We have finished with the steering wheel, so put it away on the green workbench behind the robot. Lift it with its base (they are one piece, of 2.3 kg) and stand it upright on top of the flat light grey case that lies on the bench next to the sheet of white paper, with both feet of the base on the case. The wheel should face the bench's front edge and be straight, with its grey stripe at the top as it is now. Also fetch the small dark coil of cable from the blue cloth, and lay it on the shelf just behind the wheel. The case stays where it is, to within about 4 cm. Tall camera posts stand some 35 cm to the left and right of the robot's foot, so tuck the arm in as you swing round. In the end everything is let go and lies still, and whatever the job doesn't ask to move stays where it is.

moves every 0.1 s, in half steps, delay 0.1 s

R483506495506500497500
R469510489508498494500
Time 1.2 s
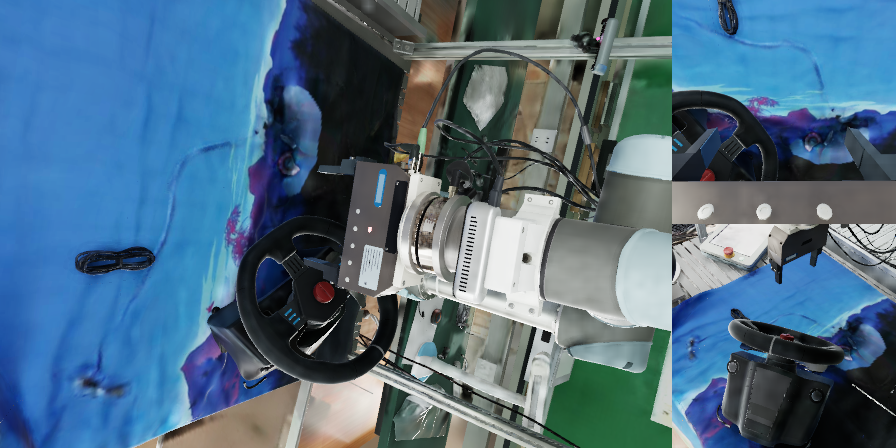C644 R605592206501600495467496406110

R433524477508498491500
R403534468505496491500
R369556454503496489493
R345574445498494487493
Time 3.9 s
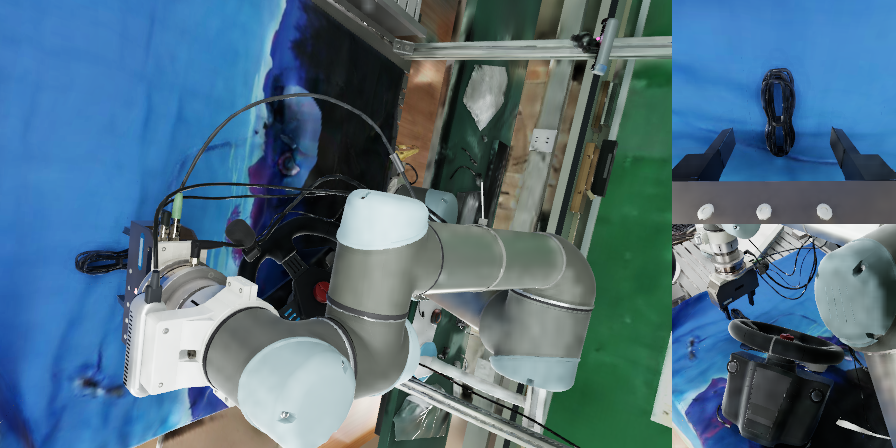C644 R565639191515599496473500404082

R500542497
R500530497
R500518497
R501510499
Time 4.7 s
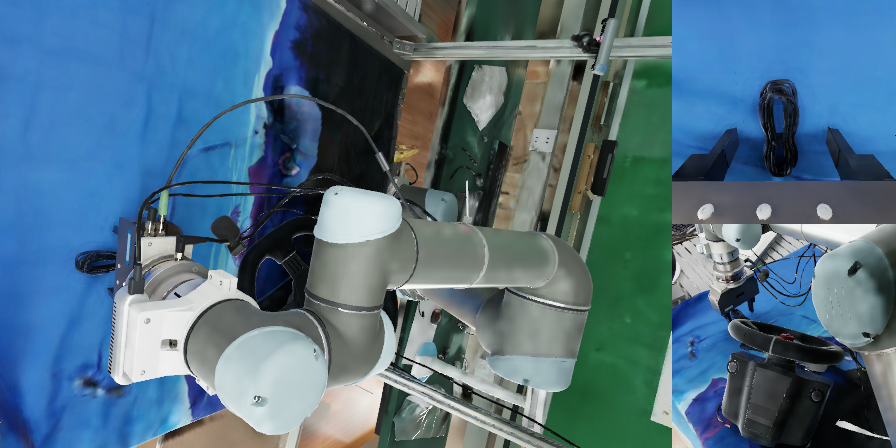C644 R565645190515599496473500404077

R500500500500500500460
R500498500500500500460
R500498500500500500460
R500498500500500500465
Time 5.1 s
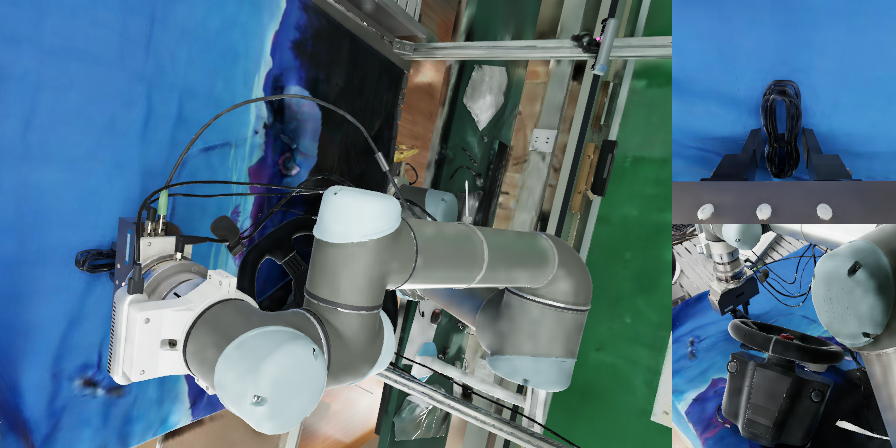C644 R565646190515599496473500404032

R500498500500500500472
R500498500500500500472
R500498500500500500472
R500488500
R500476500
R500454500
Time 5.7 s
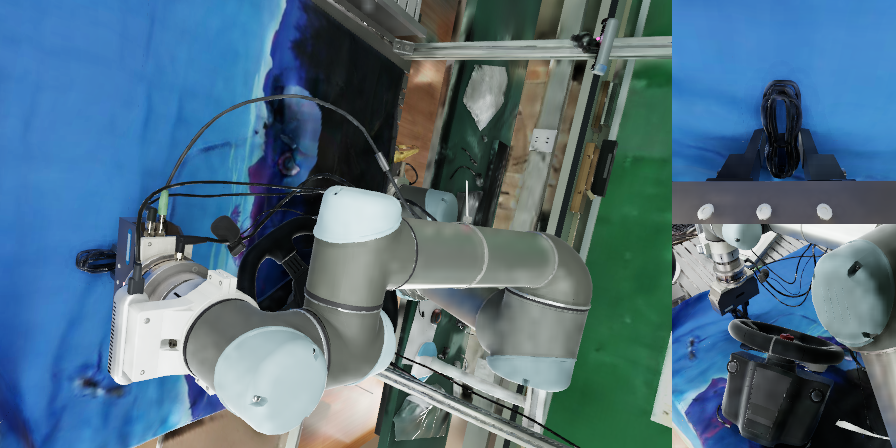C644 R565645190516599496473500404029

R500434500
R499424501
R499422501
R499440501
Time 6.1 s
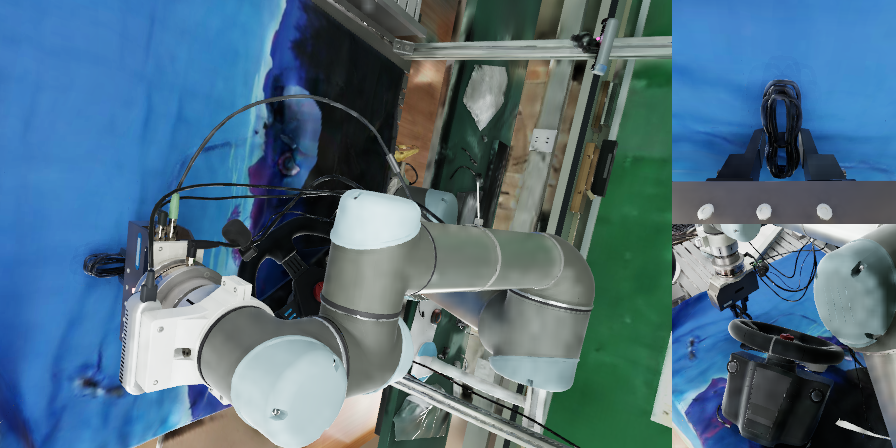C644 R565639190516599496473500404020

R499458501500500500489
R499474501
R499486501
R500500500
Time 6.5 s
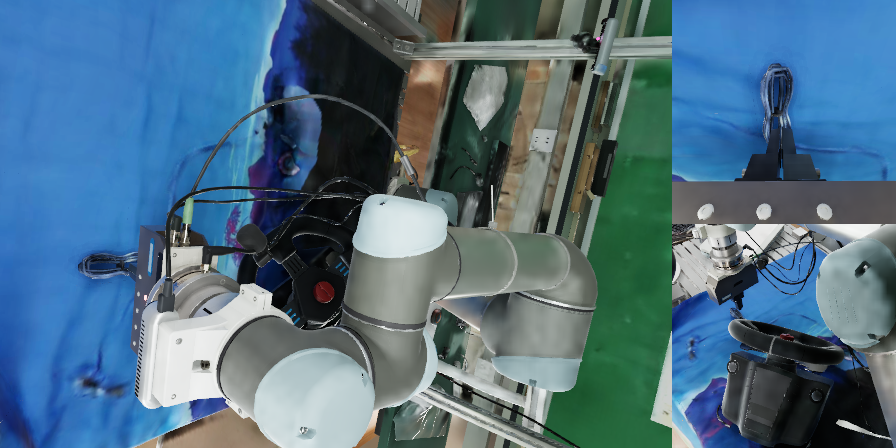C644 R565634190516599496473500404000

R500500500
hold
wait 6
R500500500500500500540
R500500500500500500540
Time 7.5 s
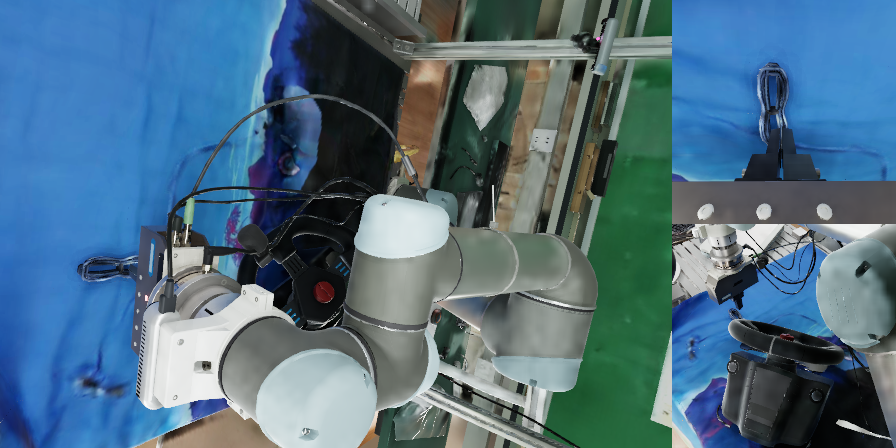C644 R565634190516599496473500404004

R500500500500500500540
R500500500500500500540
R500500500500500500535
R500500500500500500523
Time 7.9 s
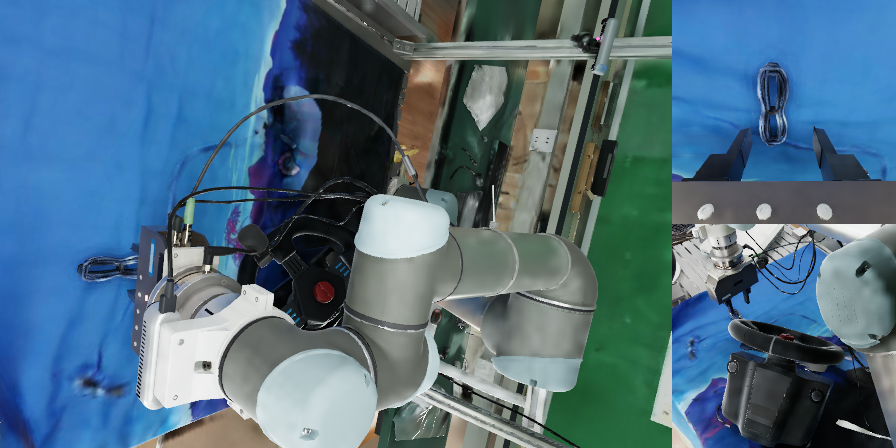C644 R565634190516599496473500404061

R500500500500500500507
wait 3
R500502500
R499504499
R500506497
R500506497
R500508497
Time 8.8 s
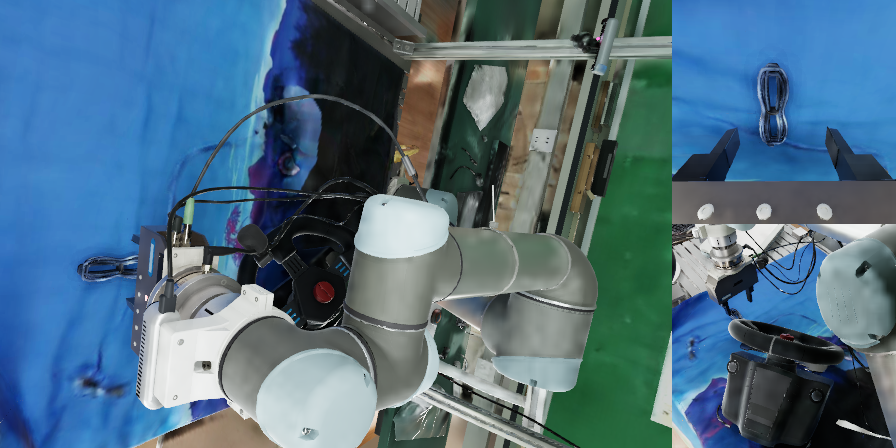C644 R565634190516599496473500404076

R501508496
R501510496
R500508497
R499508496
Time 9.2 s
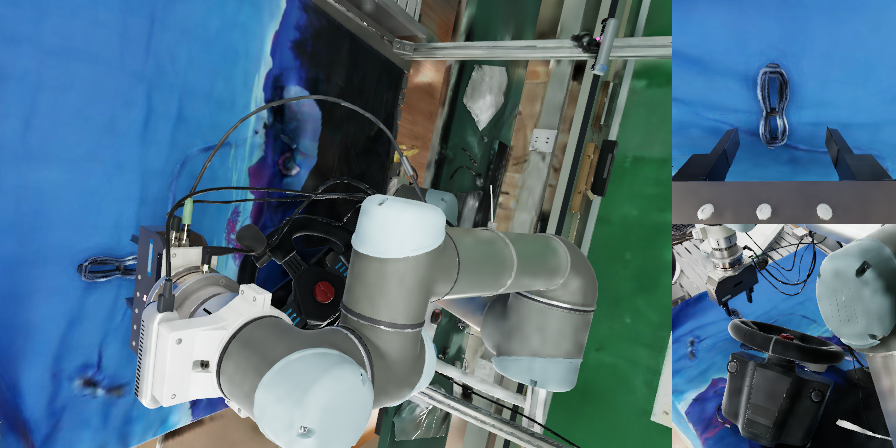C644 R565635190516599496473500404076

R499508496
R499508496
R500510494
R501512496
R501512496
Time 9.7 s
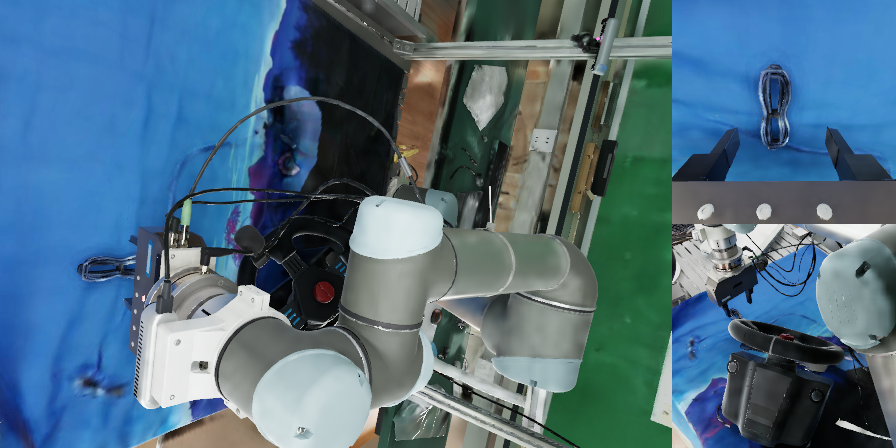C644 R565635190516599496473500404076

R501514496
R500512494
R499512496
R499512496
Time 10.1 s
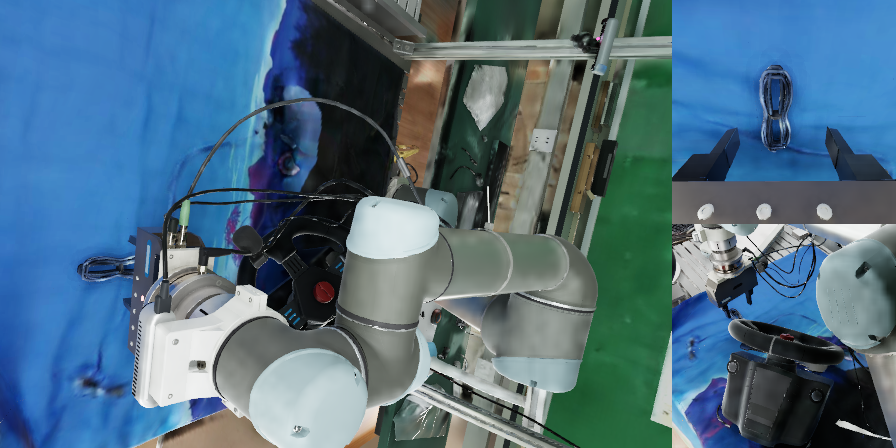C644 R565636189515599496473500404076

R500512497
R500514497500502500500
R501514496
R501514496
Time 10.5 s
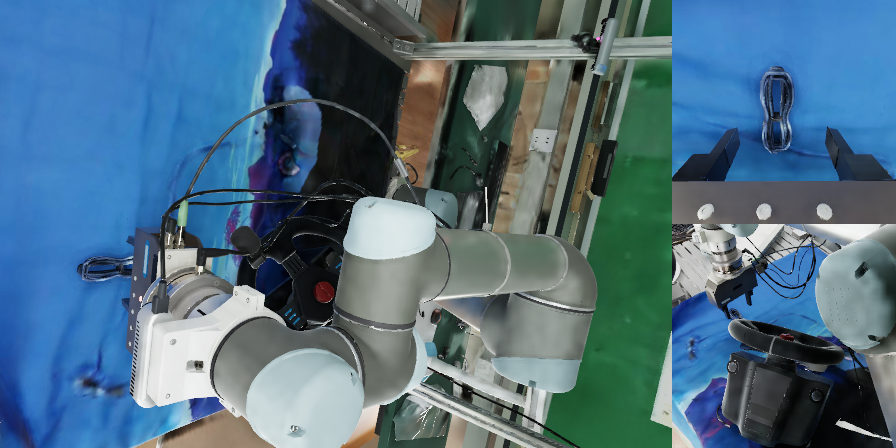C644 R565637189515599496473500404076

R501512496
R500512494
R499510496
R499510496
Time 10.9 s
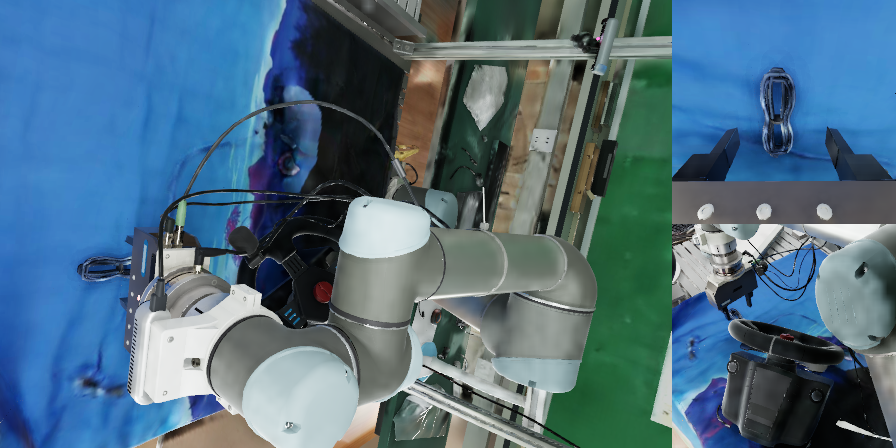C644 R565638189515599496472500404076

R500510497
R500512497
R500512497
R500514497
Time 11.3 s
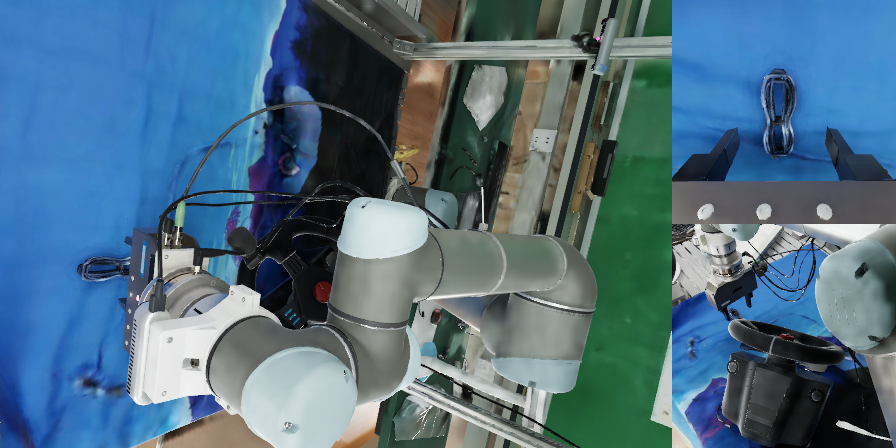C644 R565639188515599496472500404076

R500514497
R500514497
R501514499
R501514499
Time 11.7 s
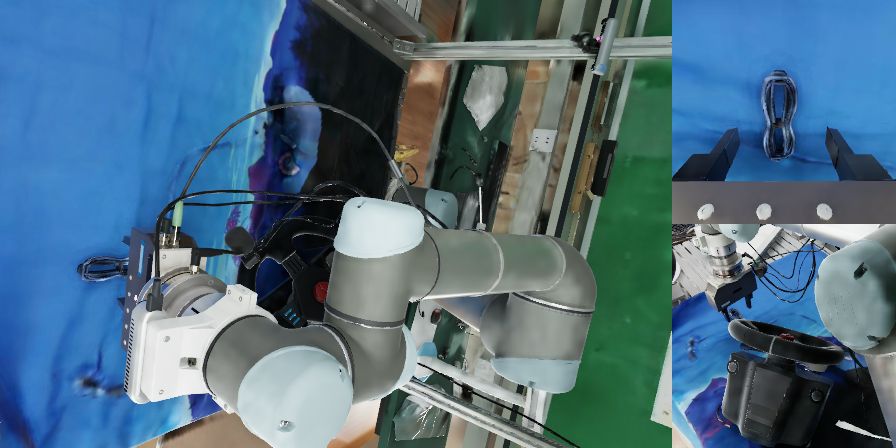C644 R565640188515599496472500404076

R501512499
R501512499
R500512497
R500512497
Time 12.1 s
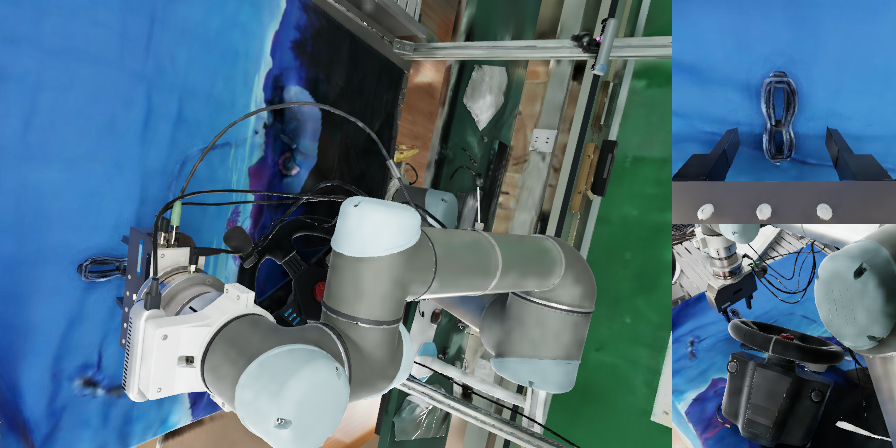C644 R565640188515599496472500404076

R500514497
R500514497
R501514499
R501514499
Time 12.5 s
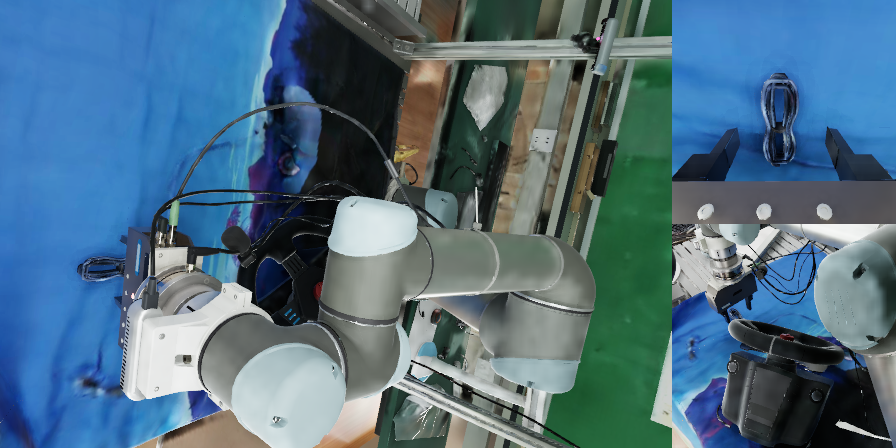C644 R565641188515599496472500404076

R501512499
R501512499
R501512499
R501512499
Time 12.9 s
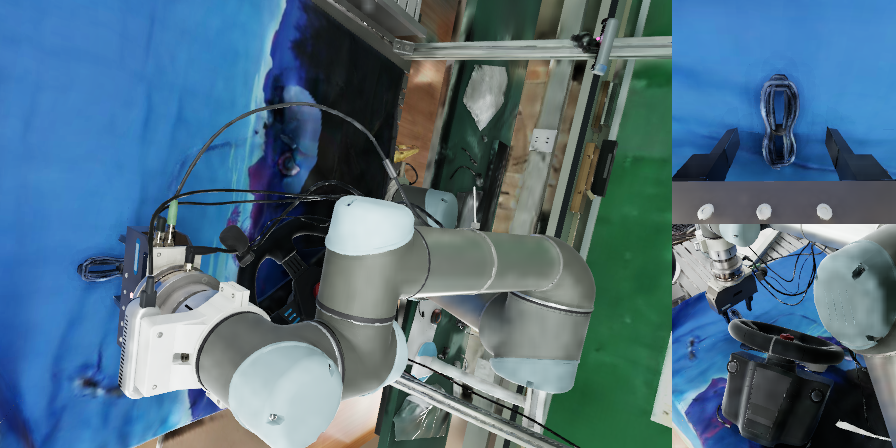C644 R565642188515599496472500404076

R500514500
R500514500
R500514500
R501514499
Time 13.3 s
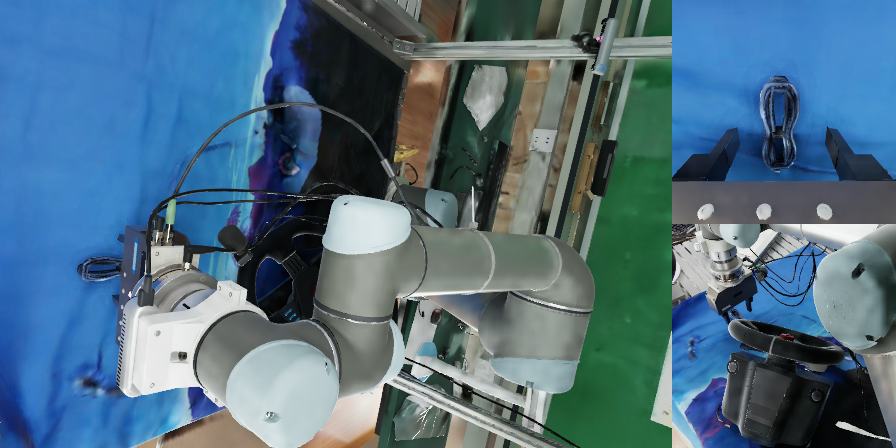C644 R565643188515599496472500404076

R501514499
R501514499
R501512499
R500512497
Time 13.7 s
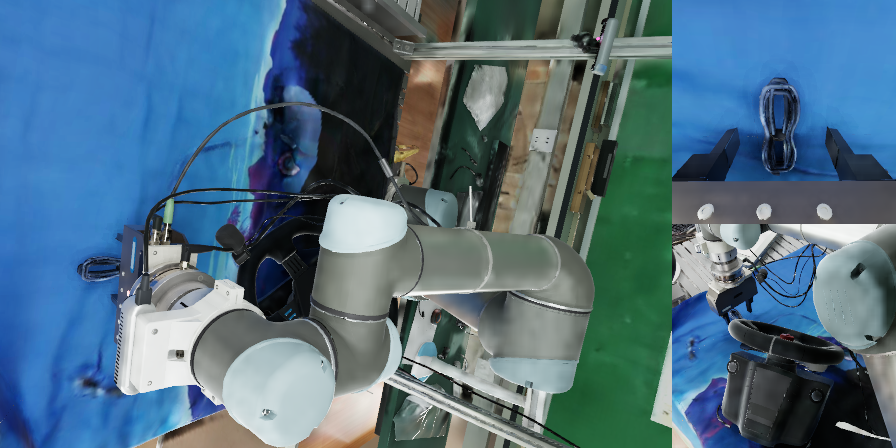C644 R565644188515599496472500404076

R499512499
R499514499
R501514499
R501512499
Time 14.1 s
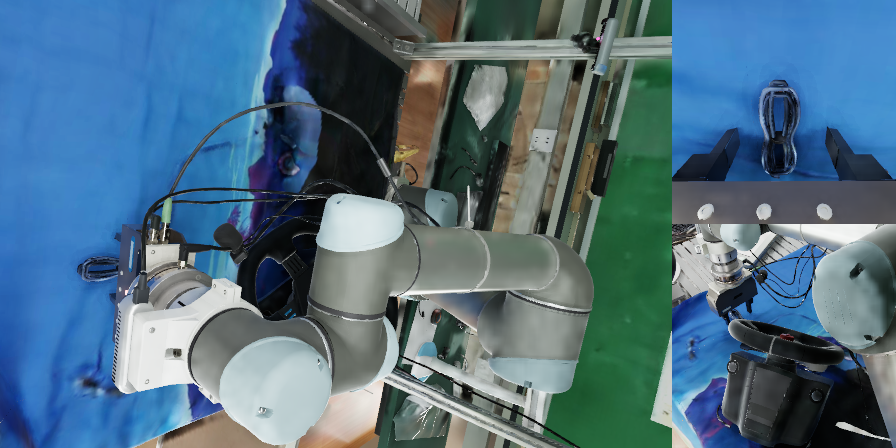C644 R565645188515599496472500404076

R501512499
R501512499
R501510499
R501512499
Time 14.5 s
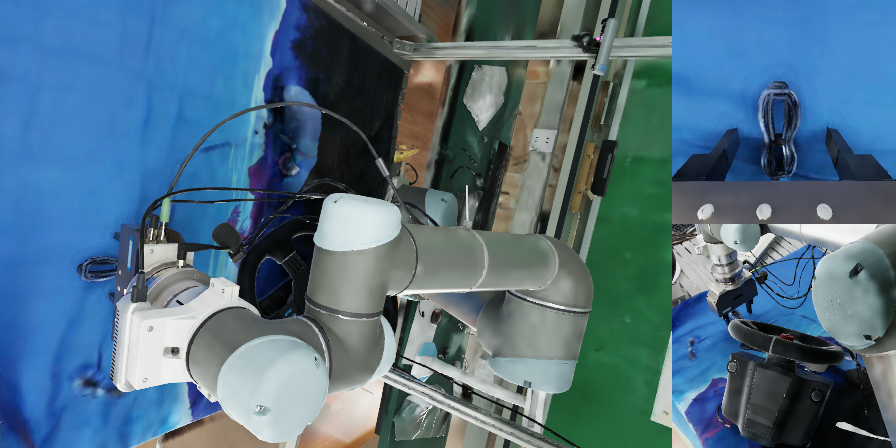C644 R565646188515599496472500404076

R501512499
R500500500
hold
hold
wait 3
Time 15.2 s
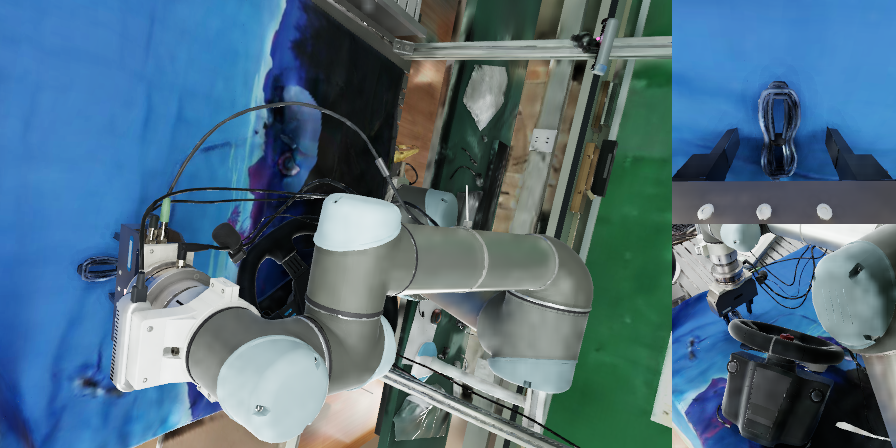C644 R565645188515599496472500404076

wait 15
R500498500
hold
R500500500
hold
hold
hold
hold
hold
hold
hold
R500496500
R500492500
R500492500500500500460
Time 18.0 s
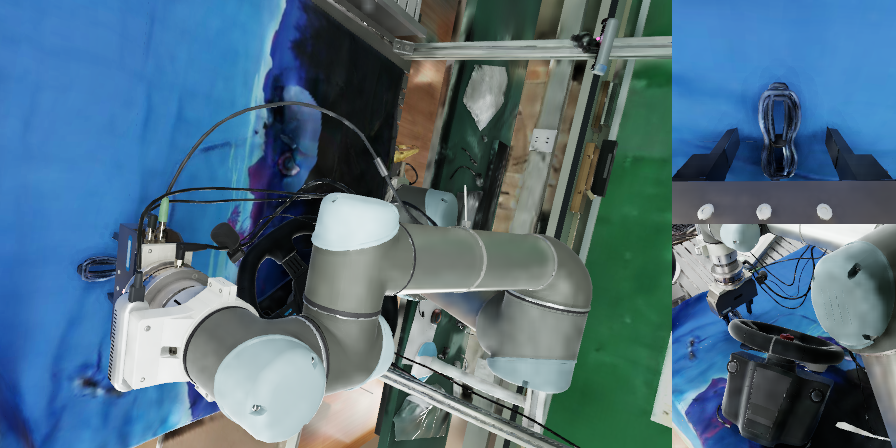C644 R565646188515599496472500404076

R500494500500500500460
R500494500500500500460
R499494501500500500460
R499494501500500500466
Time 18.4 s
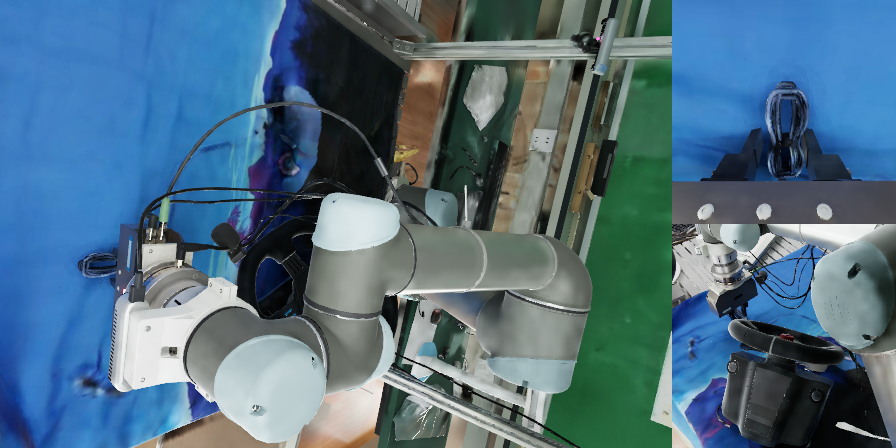C644 R565646188516599496472500404032

R499496501500500500471
R499496501500500500471
R500498500500500500471
hold
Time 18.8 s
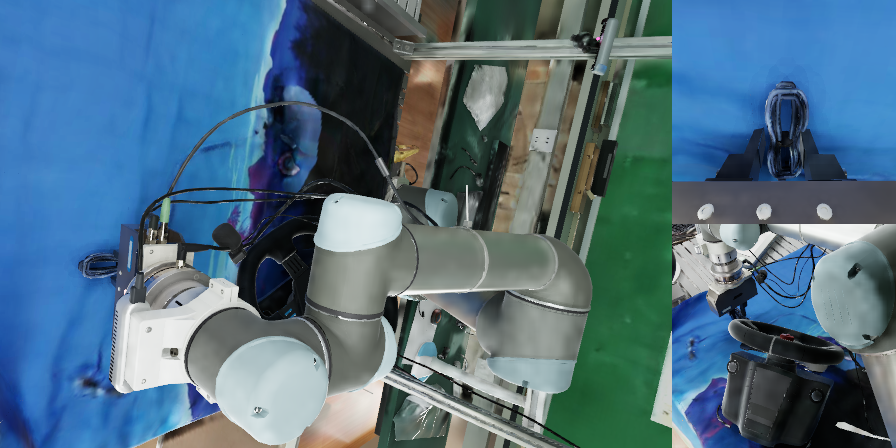C644 R565645188516599496472500404030

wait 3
R500490500
R500480500
R500458500
R500438500
R500428500
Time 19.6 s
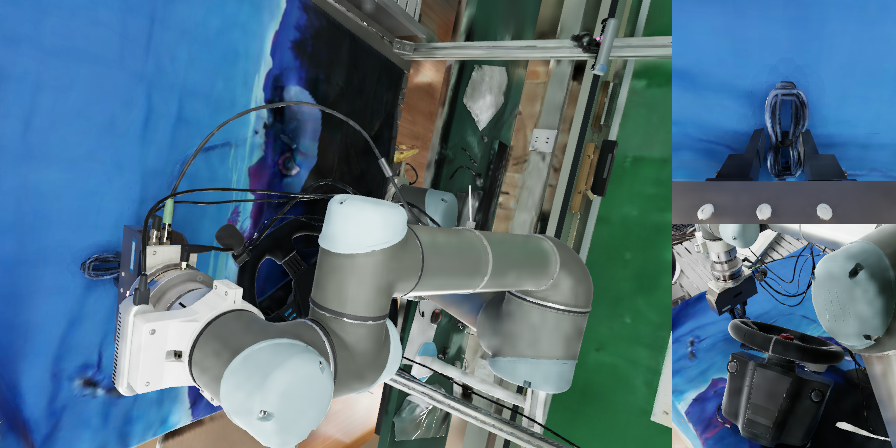C644 R565643188516599496472500404030

R500424500
R500442500
R499460501
R499478501
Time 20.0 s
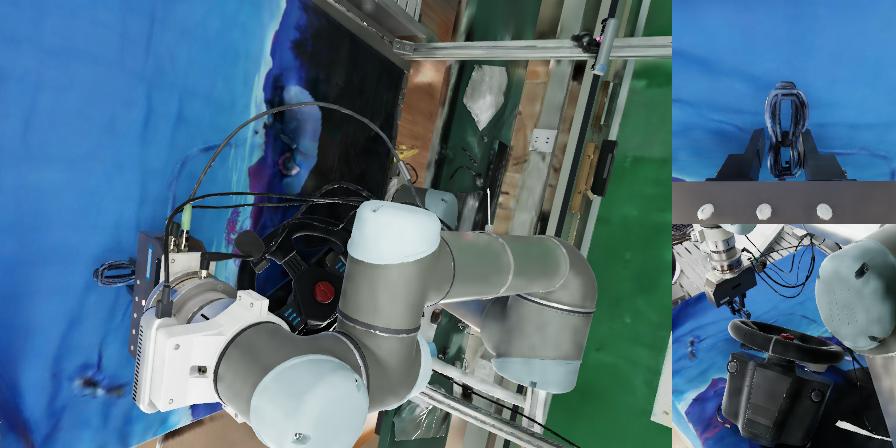C644 R565635188516599496472500404030

R499488501
R500494500
hold
hold
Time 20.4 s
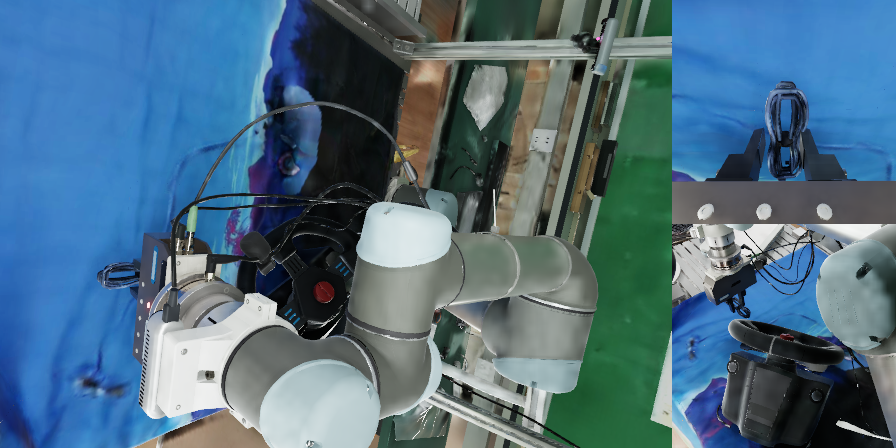C644 R565633188516599496472500404030

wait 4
R508484500
R517466497
R537432496
R554402493
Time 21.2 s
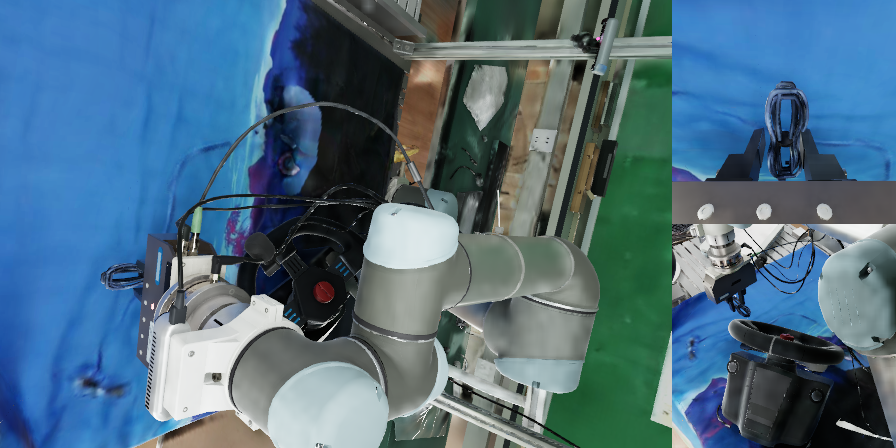C644 R565631188516599496472500404030

R576364490
R592336488
R611318482
R623310476
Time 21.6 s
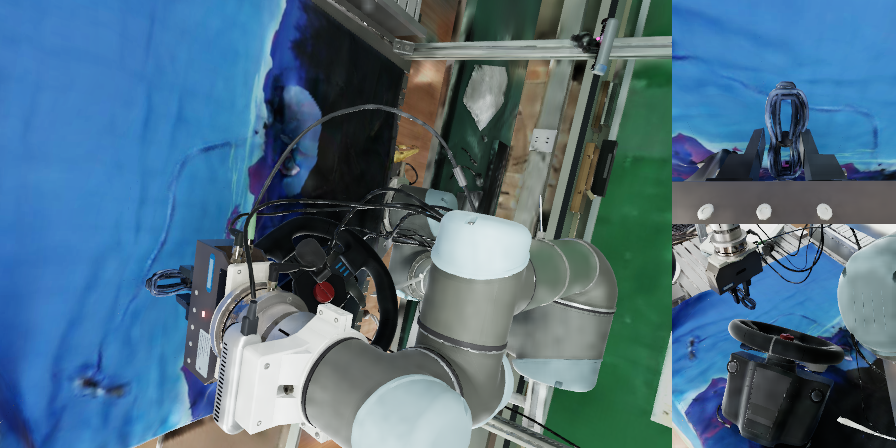C644 R573616187516599496472500404030

R637310468
R646316460
R660328449501500501490
R669340440
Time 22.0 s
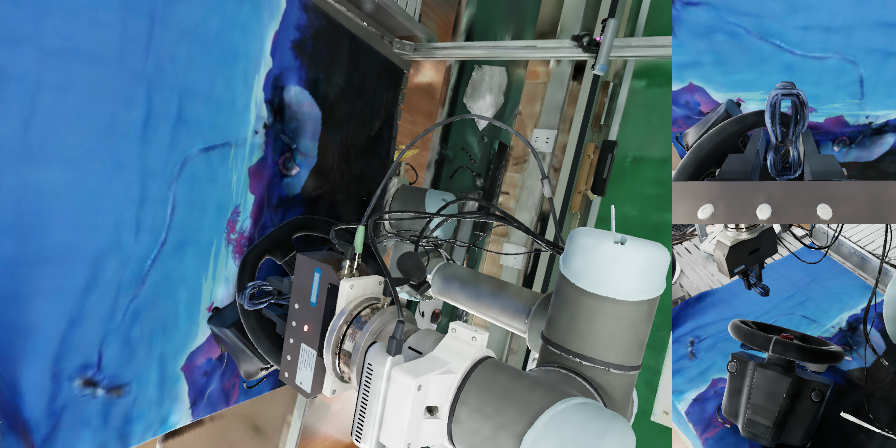C644 R589593184515599496472500404030

R680356429
R687370421
R693388411
R698402404
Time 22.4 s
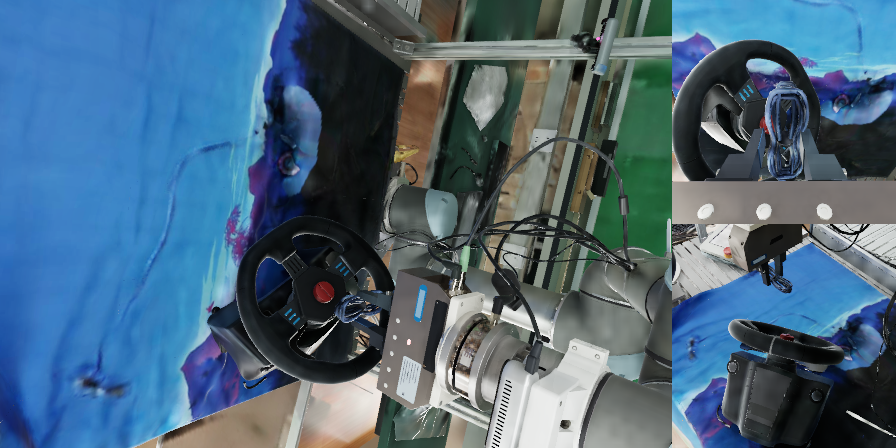C644 R609574176515599496472500404030

R702416397
R706428393
R706436390499498501490
R707440389
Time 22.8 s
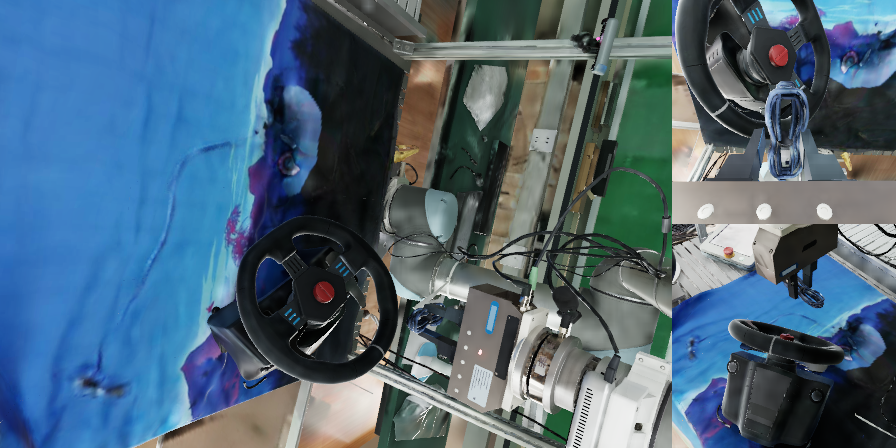C644 R633563164515599496472501404030

R709442387
R709444387
R709444387
R710444388
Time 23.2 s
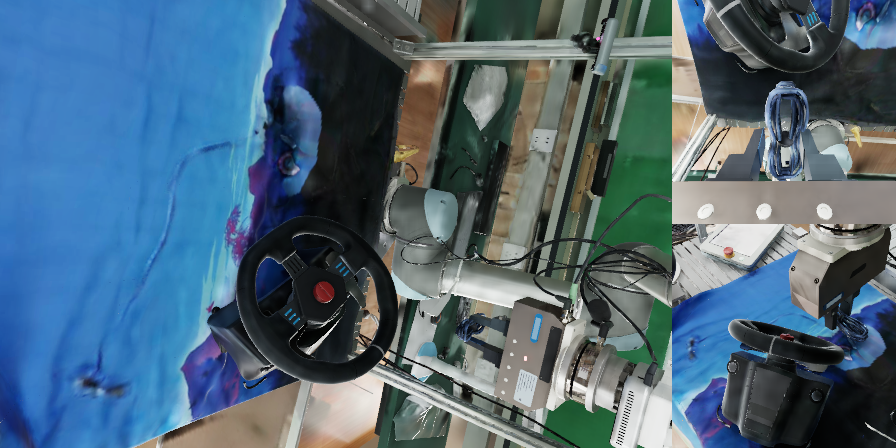C644 R658555150514599496473500404030

R710446391
R712446393
R714450398
R717452401
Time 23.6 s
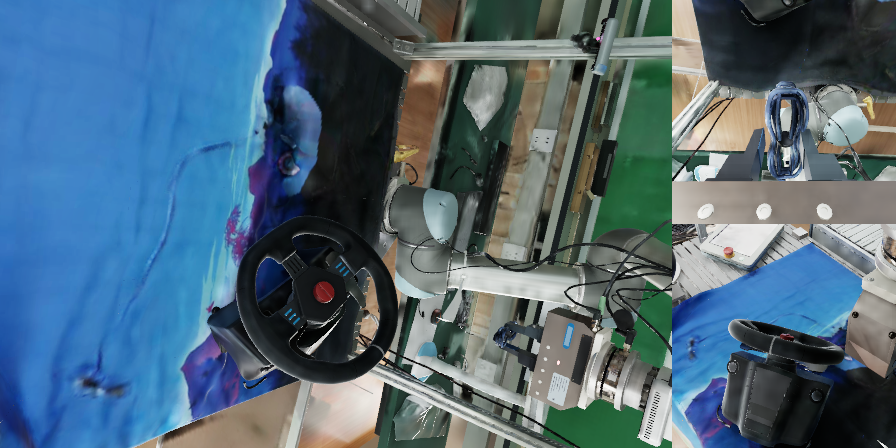C644 R683549137514599496473500404030

R720458407500502497490
R723464412
R726470418
R729474423500504497490
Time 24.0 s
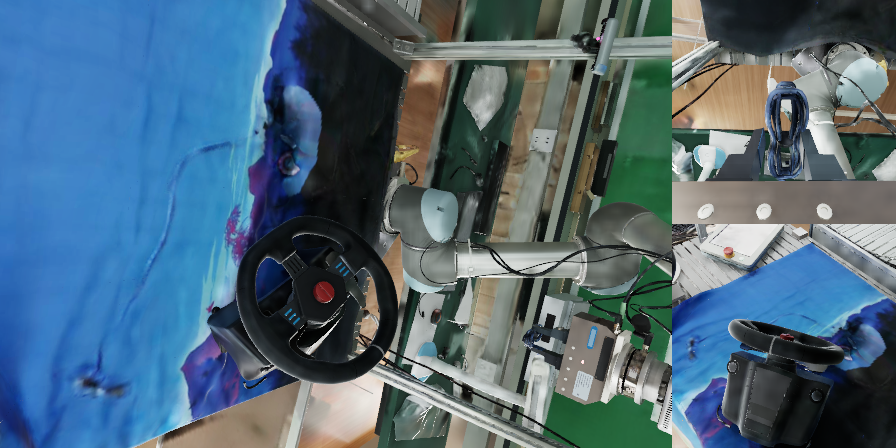C644 R709543125514599496473500404030

R732480432
R735484437499504496490
R737490445499504496490
R739494447497506494490
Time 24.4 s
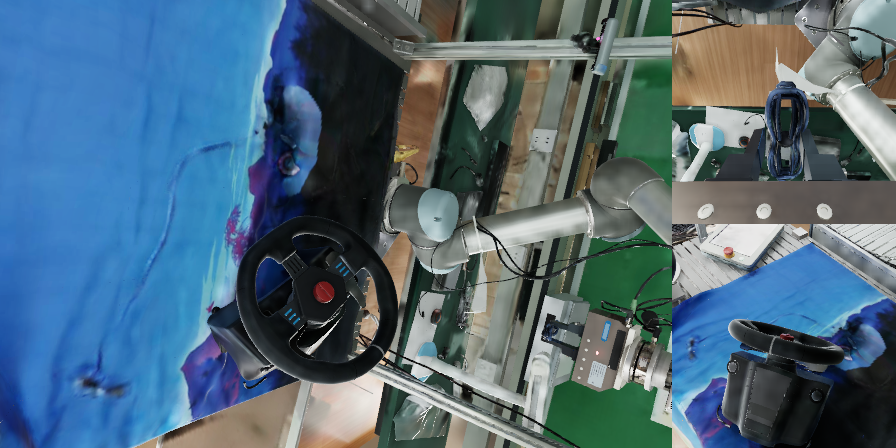C644 R736541115515599496471500404030

R741502454498506493490
R744508457500506492490
R747514463500508492490
R748518467500508492490
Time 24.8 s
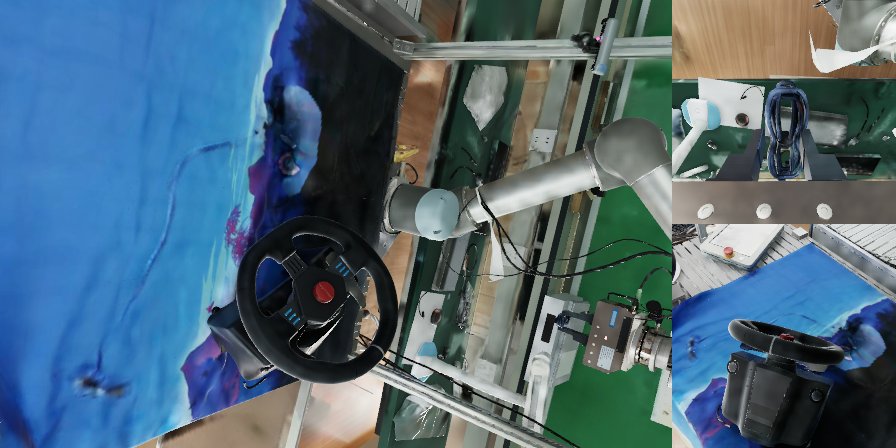C644 R764540109517598494469500405030

R748522470498508493490
R748524473498508493490
R748524473498508493490
R748526473498508493490
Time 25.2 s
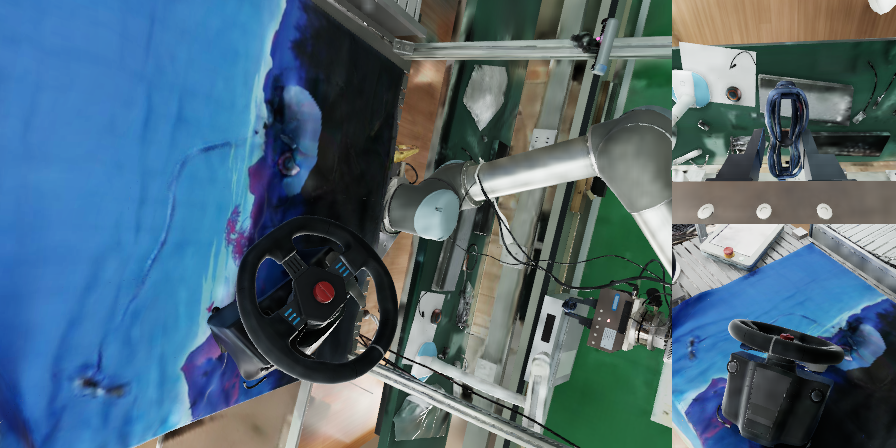C644 R793542104520598493466500406030

R748524473498508493490
R748524473498508493490
R747524474498508493490
R746526473498508493490
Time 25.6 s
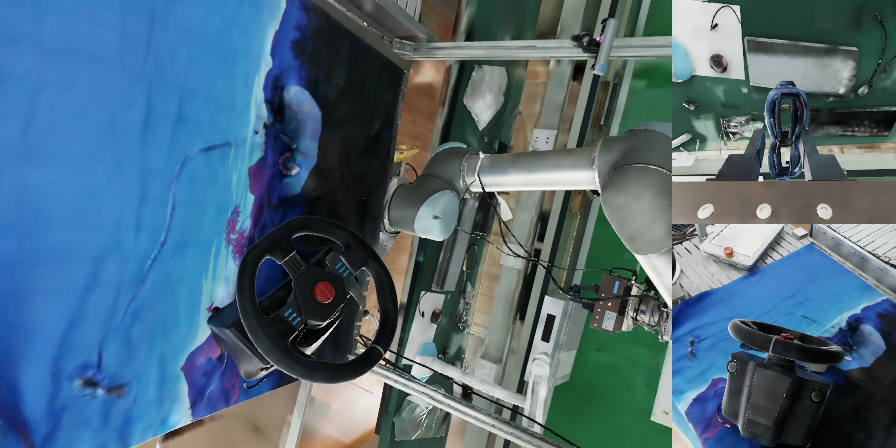C644 R822545101522597491463500407030

R746526473498506493490
R747526471497506494490
R746528470497506494490
R746530470497508494490
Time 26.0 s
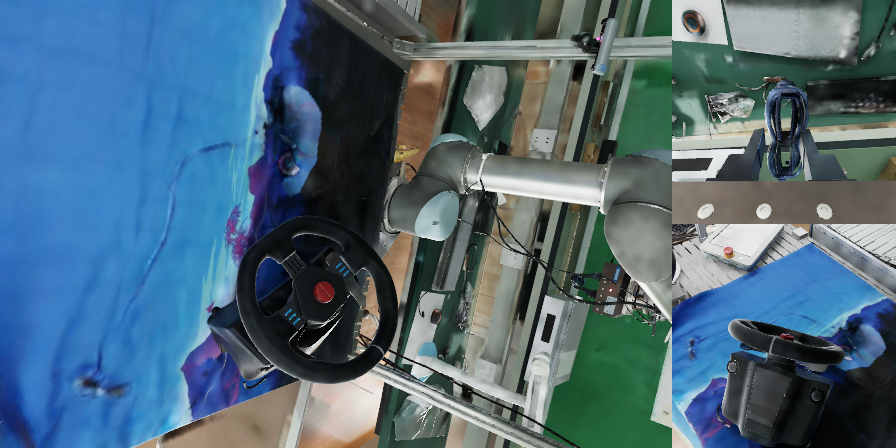C644 R851547097525596490460500408030

R744538471499508496490
R741548471499508496490
R726560473
R712572473501504501490
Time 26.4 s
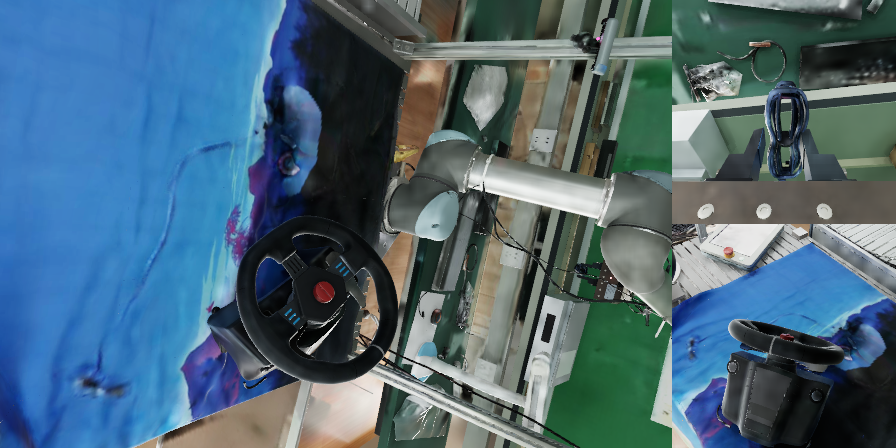C644 R879551093526596488457500410030

R676576478
R644580483
R599578490
R565574493501500504490
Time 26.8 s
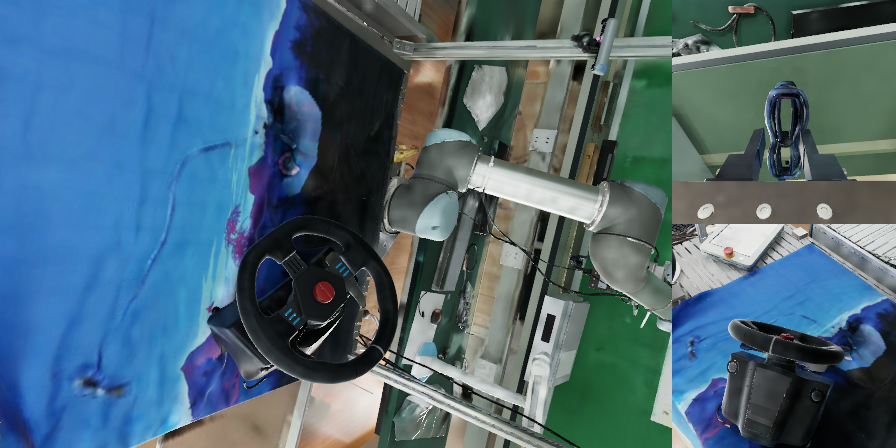C644 R901559090526596488456501410030

R540554496500500503537
R521538498500500503537
R513524498501500501533
R506518500501500501513
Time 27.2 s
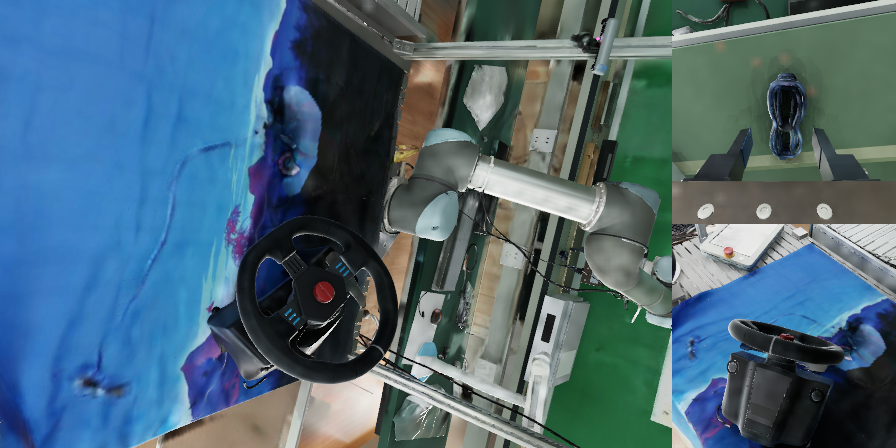C644 R907565090525596488456500410058

R504512499
R503510500
R503508500
R503506500
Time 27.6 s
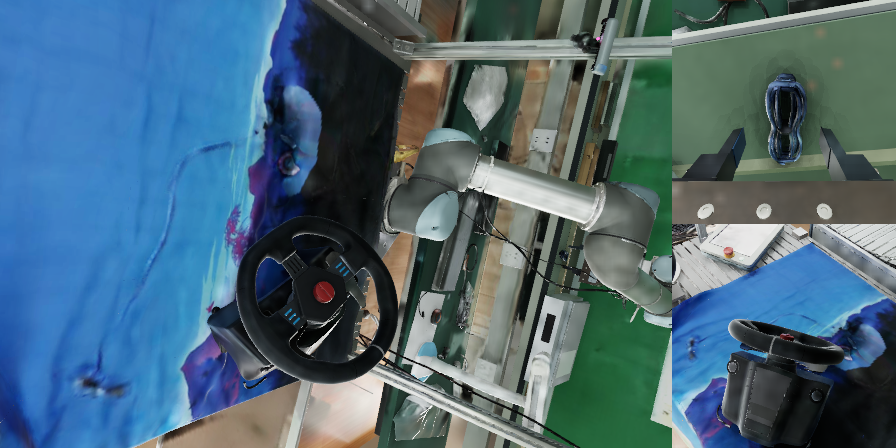C644 R908566090525596488456500410065

hold
hold
hold
hold
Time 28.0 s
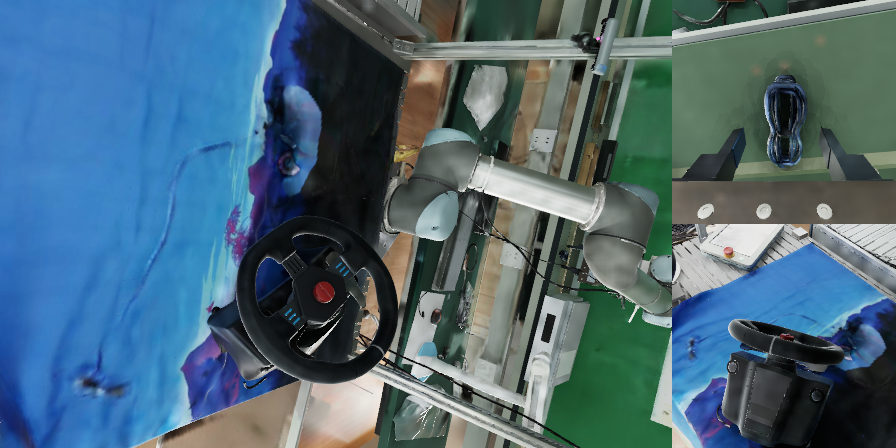C644 R908567090524596489456501410065

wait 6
R487484504
R476470508499500499500
R447444515
R423420520499500496500
R379412528501496496500
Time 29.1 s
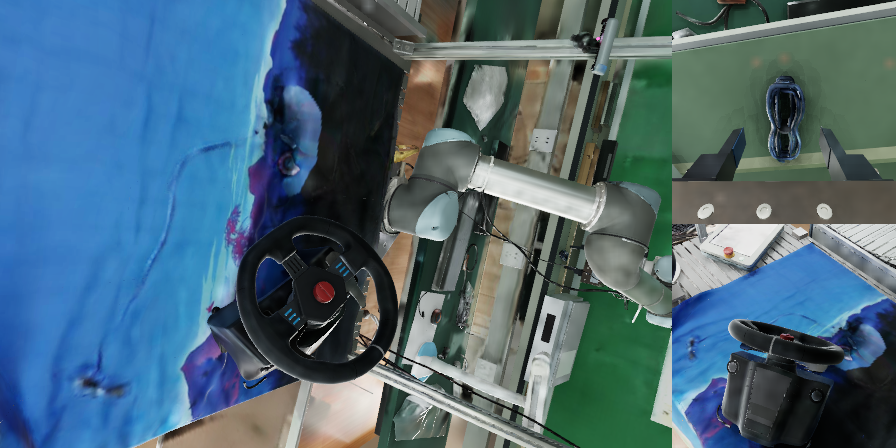C644 R906564091525596488456501410065

R344408533501494496500
R311424535504490499500
R289442535507488501500
R276458534510486504500
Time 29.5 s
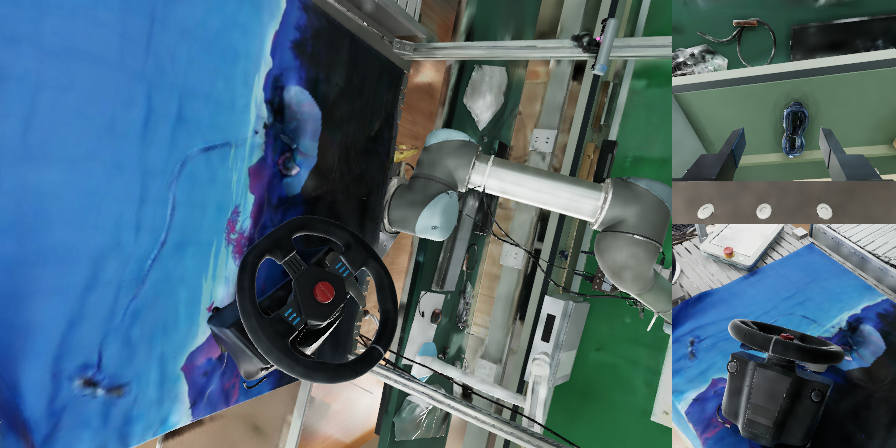C644 R889553094527596489458502409065

R267470534511486505500
R264476534511486505500
R264478534510486507500
R263480536510486507500
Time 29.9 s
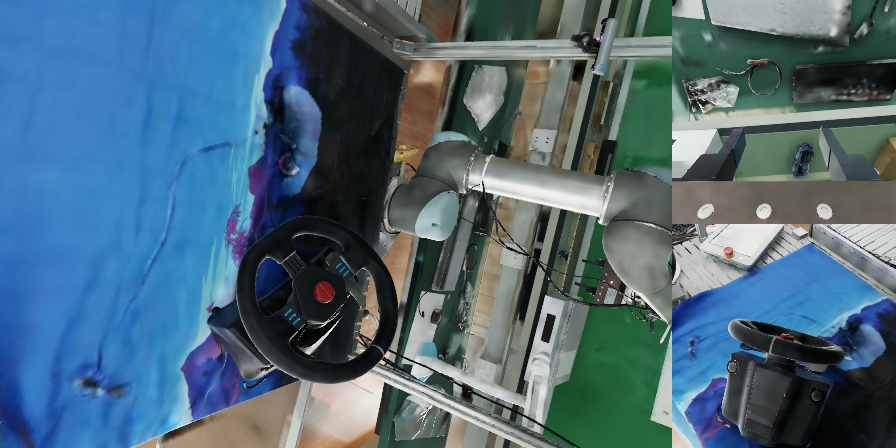C644 R861548098525597495463505407065

R263480536509484508500
R263482536509484508500
R263482536509484508500
R266482536507484510500
